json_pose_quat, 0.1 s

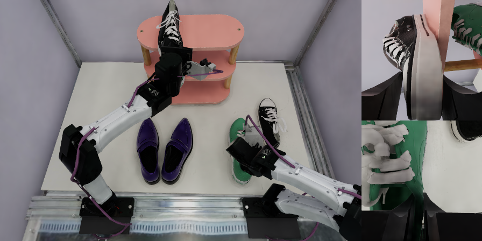R 158 -245 80, 57 -22 -79, -9 -97 21, 10. L 450 64 389, 99 -13 -9, -8 3 -100, 48. Camera -165 7 947, 51 2 -86, 1 -100 -2
{"right": {"position": [0.158, -0.245, 0.080], "rotation": [0.113, 0.947, -0.011, 0.300], "gripper": 0.010}, "left": {"position": [0.450, 0.064, 0.389], "rotation": [0.450, -0.478, 0.561, -0.504], "gripper": 0.048}}

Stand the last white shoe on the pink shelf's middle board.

{"right": {"position": [0.184, -0.220, 0.131], "rotation": [0.067, 0.921, 0.026, 0.384], "gripper": 0.000}, "left": {"position": [0.453, 0.064, 0.360], "rotation": [0.441, -0.494, 0.582, -0.472], "gripper": 0.089}}
